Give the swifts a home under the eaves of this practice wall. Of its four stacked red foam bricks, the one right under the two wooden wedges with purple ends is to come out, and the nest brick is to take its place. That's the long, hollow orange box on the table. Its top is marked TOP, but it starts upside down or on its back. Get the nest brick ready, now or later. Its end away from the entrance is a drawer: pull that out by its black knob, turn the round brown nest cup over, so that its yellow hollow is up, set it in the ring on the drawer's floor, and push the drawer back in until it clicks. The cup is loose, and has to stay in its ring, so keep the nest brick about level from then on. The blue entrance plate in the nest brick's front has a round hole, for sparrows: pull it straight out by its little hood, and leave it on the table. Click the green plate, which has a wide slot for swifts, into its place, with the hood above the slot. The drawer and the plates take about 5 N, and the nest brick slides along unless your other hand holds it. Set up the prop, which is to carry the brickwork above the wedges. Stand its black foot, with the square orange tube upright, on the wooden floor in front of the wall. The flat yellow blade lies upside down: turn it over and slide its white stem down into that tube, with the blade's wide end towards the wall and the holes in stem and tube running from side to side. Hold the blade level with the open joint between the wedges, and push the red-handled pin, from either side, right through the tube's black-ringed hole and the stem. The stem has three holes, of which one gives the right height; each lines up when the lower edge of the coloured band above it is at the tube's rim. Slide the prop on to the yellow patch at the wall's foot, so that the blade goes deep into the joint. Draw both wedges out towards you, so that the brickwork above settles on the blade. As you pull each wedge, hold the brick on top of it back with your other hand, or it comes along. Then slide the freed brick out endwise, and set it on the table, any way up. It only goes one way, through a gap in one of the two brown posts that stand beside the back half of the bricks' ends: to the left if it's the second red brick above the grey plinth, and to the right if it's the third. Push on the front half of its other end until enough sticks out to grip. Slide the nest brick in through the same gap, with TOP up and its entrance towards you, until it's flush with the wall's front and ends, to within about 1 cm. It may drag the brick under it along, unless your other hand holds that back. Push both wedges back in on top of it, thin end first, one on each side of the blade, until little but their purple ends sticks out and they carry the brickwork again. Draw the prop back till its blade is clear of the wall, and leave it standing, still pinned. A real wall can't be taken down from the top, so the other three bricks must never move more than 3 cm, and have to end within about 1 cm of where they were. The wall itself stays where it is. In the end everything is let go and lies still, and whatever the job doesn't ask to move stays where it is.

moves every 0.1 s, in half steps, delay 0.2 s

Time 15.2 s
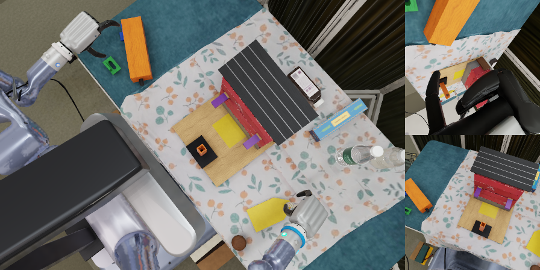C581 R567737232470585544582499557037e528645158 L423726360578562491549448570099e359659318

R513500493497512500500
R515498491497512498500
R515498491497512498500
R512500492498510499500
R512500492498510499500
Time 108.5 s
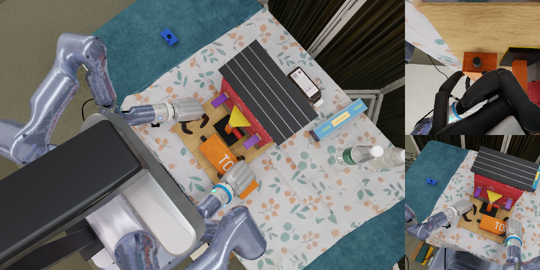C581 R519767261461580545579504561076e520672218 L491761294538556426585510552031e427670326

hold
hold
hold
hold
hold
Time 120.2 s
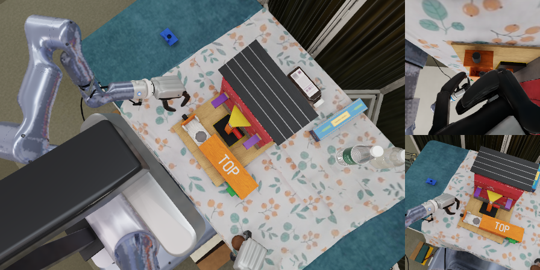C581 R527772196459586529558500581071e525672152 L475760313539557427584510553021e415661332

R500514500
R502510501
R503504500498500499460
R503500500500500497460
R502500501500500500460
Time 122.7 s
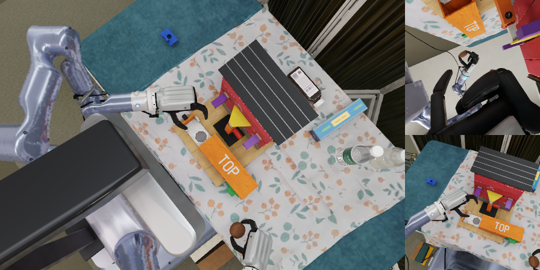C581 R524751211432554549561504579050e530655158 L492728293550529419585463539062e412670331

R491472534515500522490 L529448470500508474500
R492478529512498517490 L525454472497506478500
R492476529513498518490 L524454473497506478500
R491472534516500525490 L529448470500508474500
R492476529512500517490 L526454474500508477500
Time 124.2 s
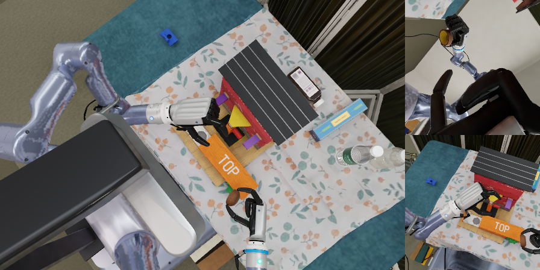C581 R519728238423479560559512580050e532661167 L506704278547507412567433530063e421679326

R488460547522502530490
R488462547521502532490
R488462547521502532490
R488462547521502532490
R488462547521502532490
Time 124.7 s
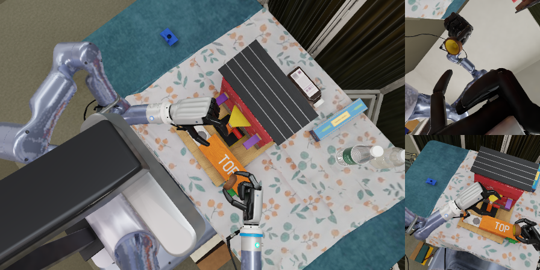C581 R516718250435447555557514581050e533669172 L506704278547507412567432531063e421679326

R488464544519502528490
R491470537515502522490
R493474531512502520490
R495486516508500512490
R494488513508500509490
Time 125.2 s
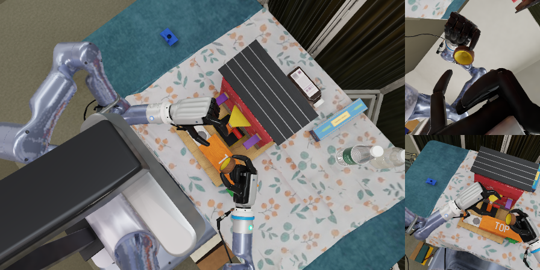C581 R514710260451426547555515582050e532675176 L506704278547507412567432531063e421679326

R496488515507502511490
R496488515507502511490
R496490512505500509490
R496490512505500507490
R497490510505500507490
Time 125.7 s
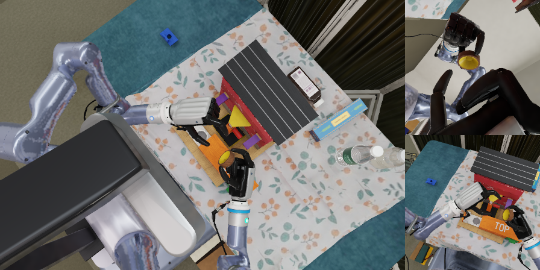C581 R513707264458420543554515583050e531678179 L506704278547507412567432531063e421679326

R497490510505500509490
R498492509503500505490
R498496506
hold
hold
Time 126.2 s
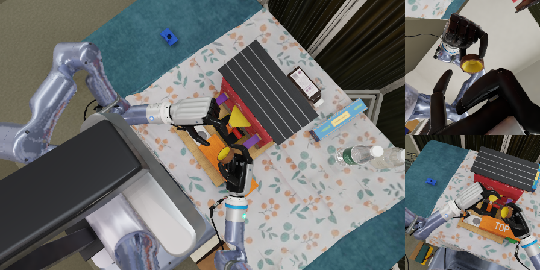C581 R513705266462417540554515583050e530679180 L506704278547507412567432531063e421680326

hold
L511500483
L519500469
L517502470
L513502477
L513502480
L511502480
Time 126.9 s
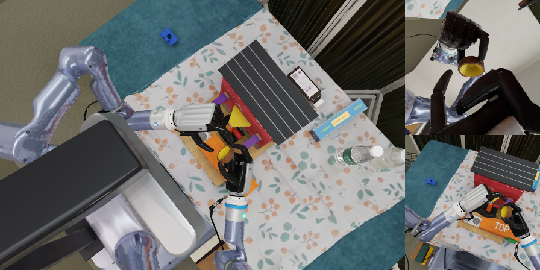C581 R513705266462417540554515583050e530680180 L509704273547507412567432530063e424682324

L508502483
L508502486
L508502486
L507504488
L507504488
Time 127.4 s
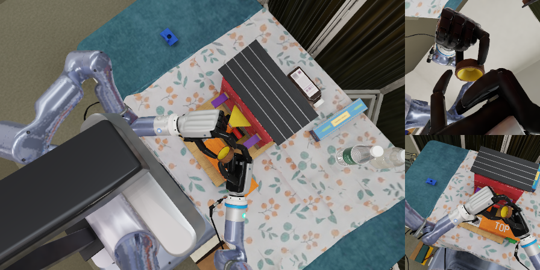C581 R513705266462417540554515583050e530680180 L511703268547507412567432531063e427683322

L505504494
L502502497500502500460
L502502501500500500460
L502502501500500500460
L499500502500500500460
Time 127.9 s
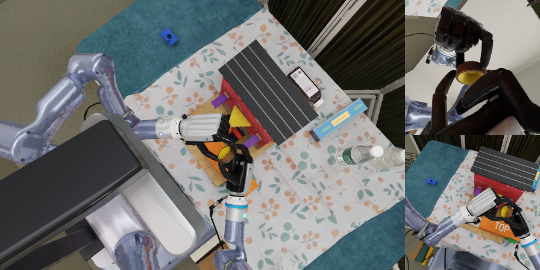C581 R513705266462416540554515583050e530680180 L512704267546507412567432530050e428684321

L499500502500500500460
hold
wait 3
R498500499500500500526
R498500499500500500526
R500500500500500500518
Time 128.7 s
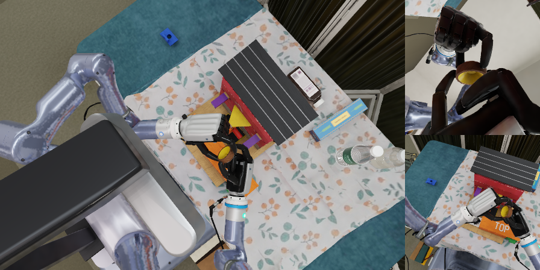C581 R512705266462417540554515583055e530680180 L512704267546507412567432530050e428684321

R506500499502502501506
R506500499
R506500499
R503500500
R513524487
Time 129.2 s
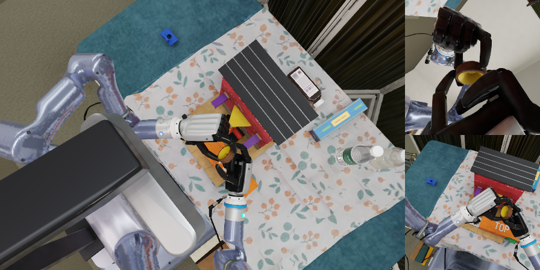C581 R512705266462416540553515583063e530681180 L512704267546507412567432530050e428684321

R523548478
R522556476493500492500
R513548480492500488500
R510540488485500483533
R505536491480500477533
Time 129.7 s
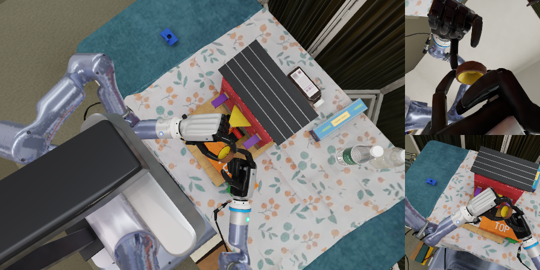C581 R517716262458420543555515582071e529683178 L512704267546507412567432530050e428684321

R505530494477500474516
R505528497476500473505
R504526498476500473500
R504526498477502471500
R504526498477502471500
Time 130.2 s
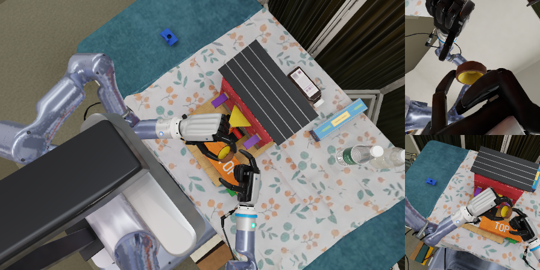C581 R518723260442441556559517579093e531676177 L512704267546507412567432530050e428684321

R504526498476500473500
R504526498476500473500
R504524498476502473500
R504524498477502474500 L491526511506496515490
R504524498477502474500 L481550521512492527490
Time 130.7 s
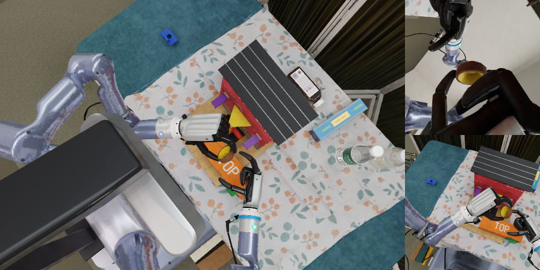C581 R519730260431472566565516574093e533666177 L512704267546507412567432530050e427683322

R504526498476502473500 L476560524512490533490
R504524498476502476500 L474560523511492534490
R504524498477502474500 L476560524509492533490
R504524498476502473500 L474562526512490533490
R503524500477502474500 L474562523512490533490
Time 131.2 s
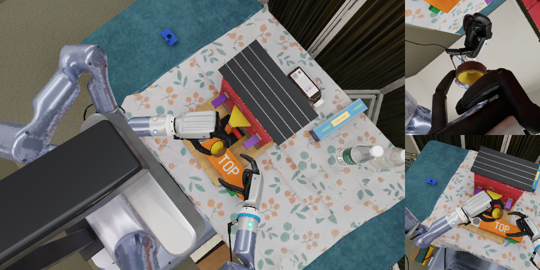C581 R520737259429509570570514570093e534657181 L506719274549531419582451530050e424678325

R503524500477502474500 L474560523509492533490
R503524500477502474500 L476560524512492533490
R502524501477502474500 L476560524512492533490
R502524501478502473500 L475558521509492533490
R500524500478502473500 L477558522512492533490
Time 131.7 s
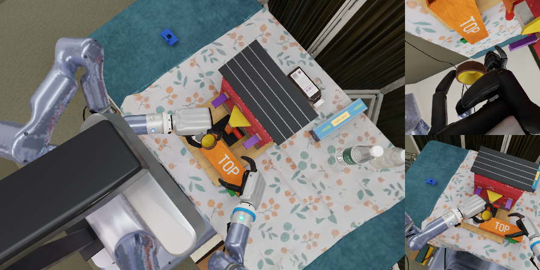C581 R521744258435539565573510567093e533655190 L500734280544552426590471533050e425674326

R499524502477502474500 L477558522512492533490
R500524503477502474500 L477558520511490532490
R500522503482502475500 L479552519510492529490
R499518502483502479500 L482544513508494525490e537488483
R497514500487500484500 L486536512508494519490e534490483
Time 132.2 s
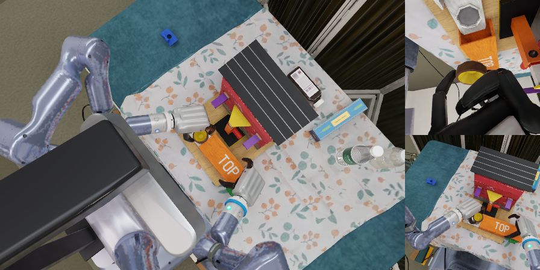C581 R522750258450567555576505564093e530657203 L494749286532570436592493539050e430670325

R498506503495500491500 L493522505504498511490
R499508502495500491500 L495518503503498510490
R500508503493500489500 L495518506504498511490
R499506504493500492500 L495518506505498509490
R500504503495500493500 L496516502504498508490
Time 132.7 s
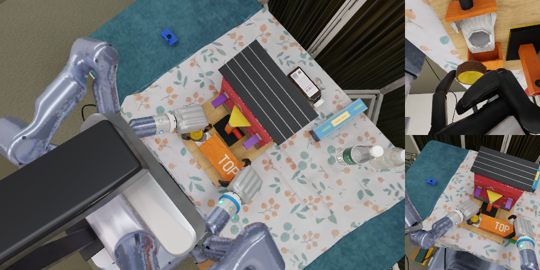C581 R521753257458576549577502564093e526661211 L491755289525577441591503542050e436669322

R500504503495500493500 L496514502502498507490
R500506503495500493500 L498512503502500507490
R500506503497500495500 L496514502502500507490
R500504503497500495500 L496512502502498507490
L499508502
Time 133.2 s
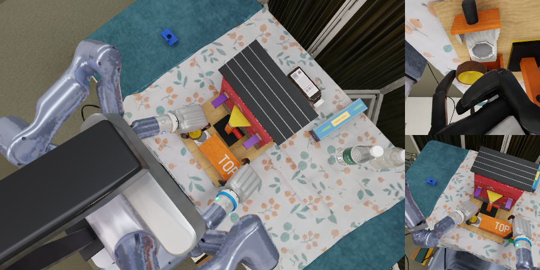C581 R522755257462581544577501564093e524663215 L489759291520580443589509544050e438668320

R499500504
hold
L501500496
L501500496
hold
hold
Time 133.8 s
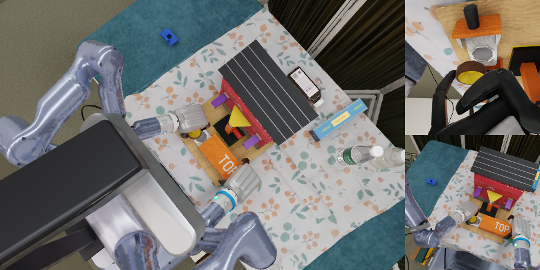C581 R521755257463582544577501564093e523665216 L489760291520580444589509544050e438668320

hold
R498520506
R496542512
R491548511
R491544508
R493536505 L510512500498500499490
R495532503 L518522499496500499490
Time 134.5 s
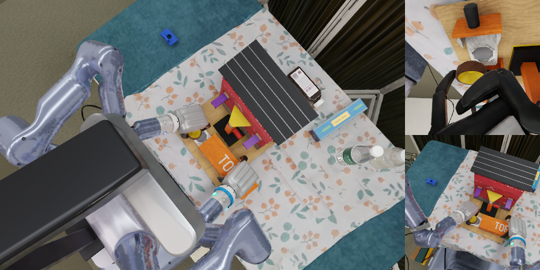C581 R521763261463582545577500564093e521670217 L489760291519580444589509544050e439669320

R497518500500500500460 L521526499494500501490
R498508499500500500460 L520524501494500501490
R500502497500500500460 L513516500
R501502498500500500460 L507514498
R501502498500500500460 L507514495
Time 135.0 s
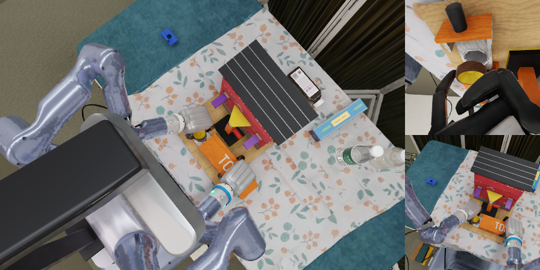C581 R520766261463582545577500564076e520674217 L494765290519578441589511544050e439671319

R501502498500500500460 L504514495
L502514497
L501514498
L500514500
L500512500
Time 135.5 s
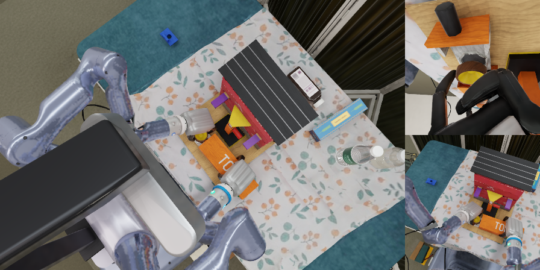C581 R520766261463582545577500564076e520674217 L495768289519578441589511544050e440674318

L500508500
hold
hold
hold
hold
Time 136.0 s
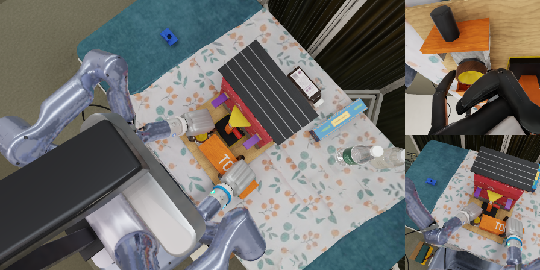C581 R520766261463582545577500564076e520674217 L495770289520578441589511544050e440675317

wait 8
L500500500500500500527
L500500500500500500527
L500500500500500500522
L500500500500500500507
L500500500500500500505
L500500500500500500505
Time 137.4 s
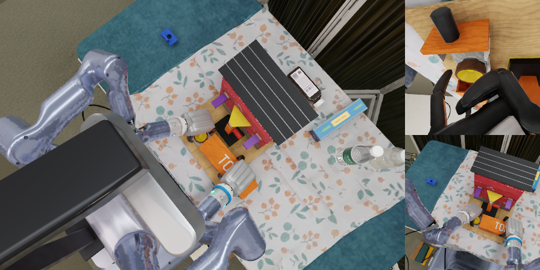C581 R520766261463582545577500564076e520674217 L495770289520578441589511544064e439674318

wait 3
L498474503
L495450506
L491444518498498496500
L484452526494498495500
L472470539489496494470
L463484547485494490470e435474540
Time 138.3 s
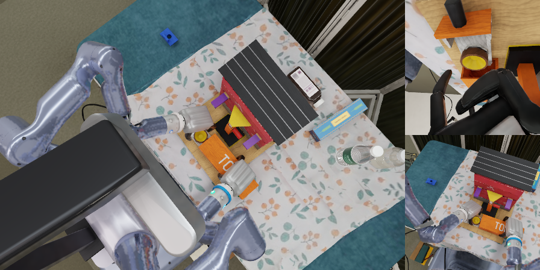C581 R520766261463582545577500564076e520674217 L493761292521576439589511544064e435668322

L452500554483492489487e420488539
L455506553485494490500
L463508547486494492500
L479504529494496495500
L483504522495498496500
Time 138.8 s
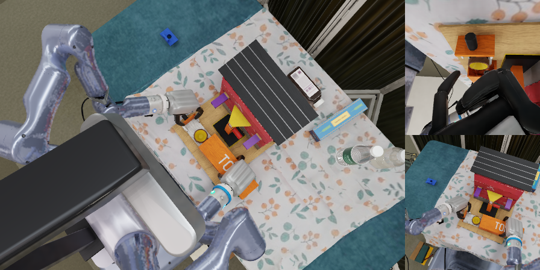C581 R520766261463582545577500564076e520674217 L483760304533563429587510549040e418665330

L484502520492498494500
L480506528495496496500
L484504523495498496500
L488502518
L489502517498498499500
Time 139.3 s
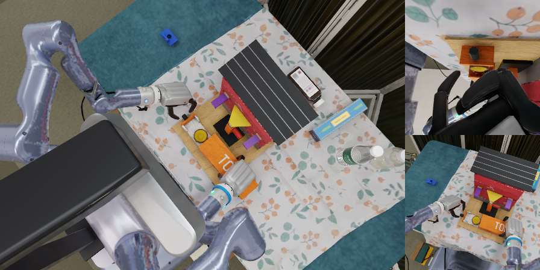C581 R520766261463582545577500564076e520674217 L479761308537557426586509550040e409665332

L490502512497498498500
L490502515497498498500
L490500515497498498500
L494500511
L498500506
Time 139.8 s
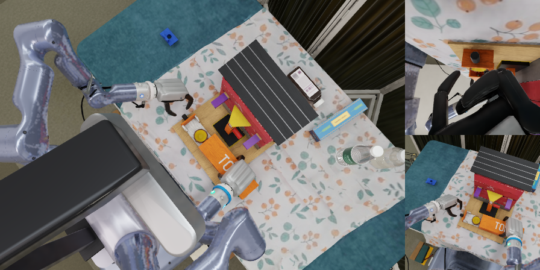C581 R520766261463582545577500564076e520674217 L477761311539554425585510551040e405666333

hold
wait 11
L506516489
L512532482
L514536476
L515530478498498499500
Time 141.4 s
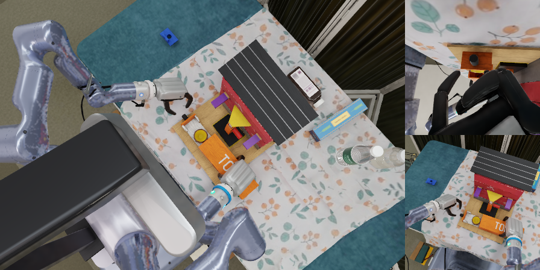C581 R520766261463582545577500564076e520674217 L477764310539554425585509551040e405668332

L514524483
L510522485
L505512494500498500462
L501504496499498502462
L501500498500500500489
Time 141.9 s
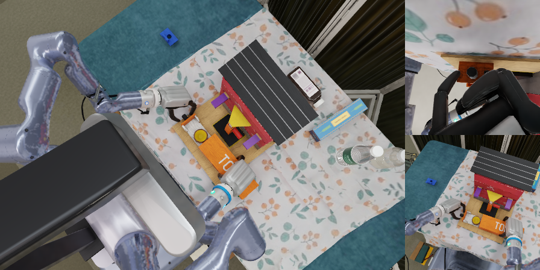C581 R520766261463582545577500564076e520674217 L480770307540554426585509552015e407675331

L501500496500500500489
L500500497500500500489
L512500482
L526498467502500501490
L532498457
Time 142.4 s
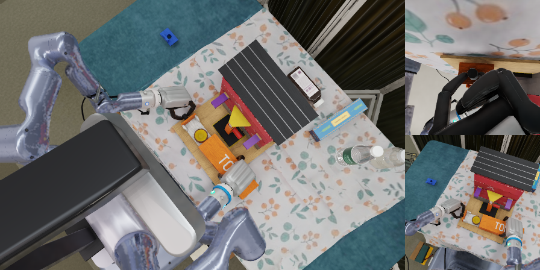C581 R520766261463582545577500564076e520674217 L481770307540554426584509553016e409676330

L532498457499500502490
L532498459500500503490e550508486
L532496459e551508484
L531496458502500501490
L531498461
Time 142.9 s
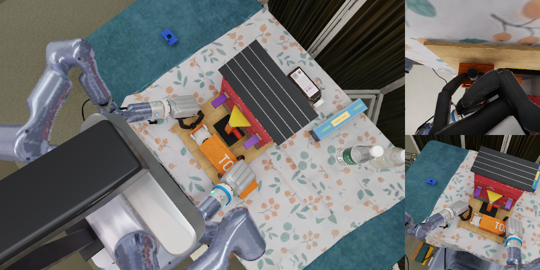C581 R520766261463582545577500564076e520674217 L490770296539556427584509553016e419679327

L519498469
L505500481499502502519
L499502494500502503519
L499502494499502502514
L500500497500500500505
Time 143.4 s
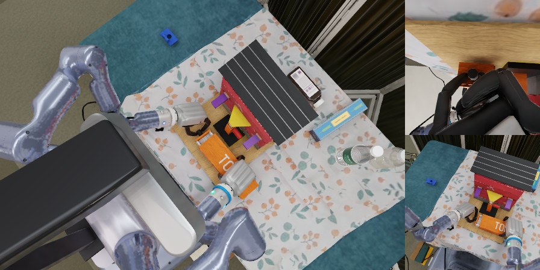C581 R520766261463582545577500564076e520674217 L493769292539557427584510553022e424681325

hold
hold
L505500491
L511500483
L516500480
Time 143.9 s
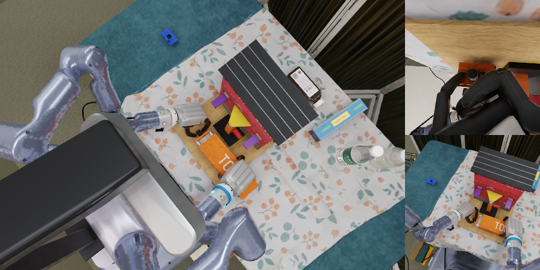C581 R520766261463582545577500564076e520674217 L493769291539557427584510553023e425681324

L517500483
L510498490
L507498491
L510498488
L512498484
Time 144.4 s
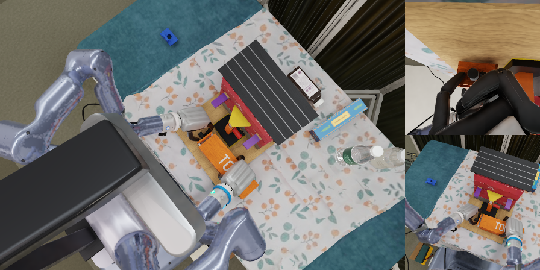C581 R520766261463582545577500564076e520674217 L496769288539557428584510553023e428682322

L512498484
L511498486
L511500486
L509500489
L506498489
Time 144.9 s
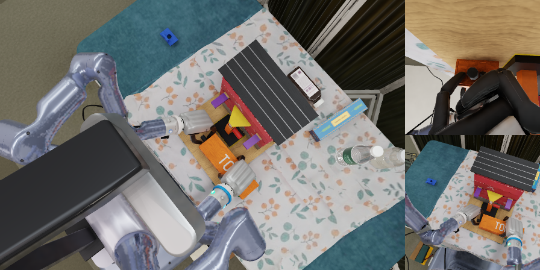C581 R520766261464582545577499564076e520674217 L498769286539557428584510553023e430683321

L503498490
L502498491
L502498491
L502498491
L502498491
L502498491
L503498493
L503498493
R496502499 L501498493
R496502499 L501498493
R496502499 L501498493
R496502499 L501498493
R496502499 L501498493
R496502499 L501498493
R496502499 L501498493
R496502499 L501498493
R496502499 L501498493
R496502499 L499498494
R496472499 L484486513
R496442499 L469472532
R504432501500504500490 L466470555506502499500
R517442491500510500490 L470474560511504499500
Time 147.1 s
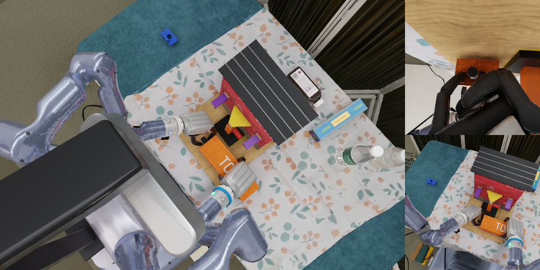C581 R519762260463582543577501564076e521671217 L496766285537555426586510551023e428681322

R528468468497518500490 L478478549517512495516
R539486454496524499490 L485482544521516493516
R545504444494530501490 L492486539522518492510
R547510445496532502490 L494486536523518490505
R537510460497526500490 L495492532519512495500e503482502
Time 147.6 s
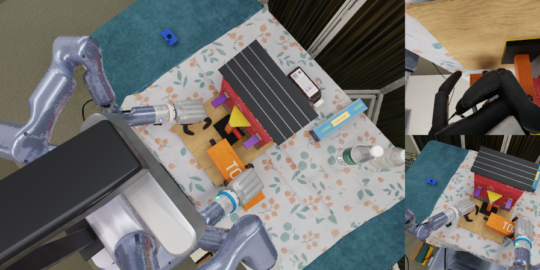C581 R527756251470584546586503550076e525665213 L492760293531563428592500539035e423672328

R540506463500528497490 L497490533522512495500e506480502
R544506461501534498490 L500484536526518490500
R551506456501540498490 L498480537530520488500
R551504462502540497490 L497482536532520489500
R552502464502540497490 L497482533529518490500
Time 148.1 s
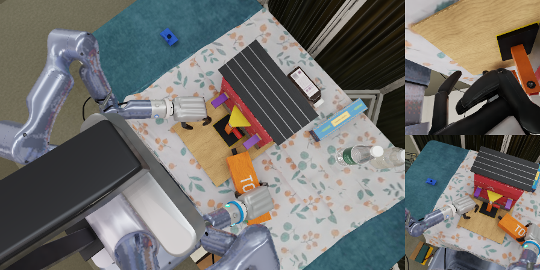C581 R538759240484584551597504523076e527668208 L492756297523574437597487520035e422669329

R549502465502540497490 L499480533530518488500
R550500466502540497490 L499480530532518489500
R549500465504540495490 L498480529532518489500
R549500465504538495490 L499480527532518489500
R546502465505536497490 L502480527532516489500
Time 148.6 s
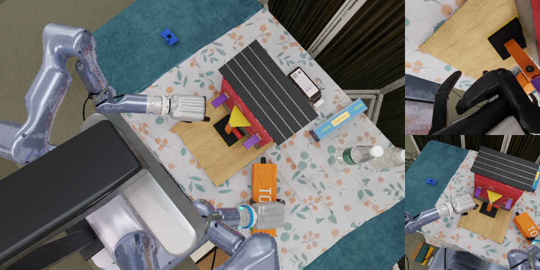C581 R551760231506583555599501488076e528672204 L491752300520586453597476496035e422666329

R535512472504528498490 L503480525532516489500
R526520480504522498490 L501480524533516488500
R513528490501512498490 L503482522533516488500
R505532497 L505482519530514488500
R500528500 L505480519532514489500
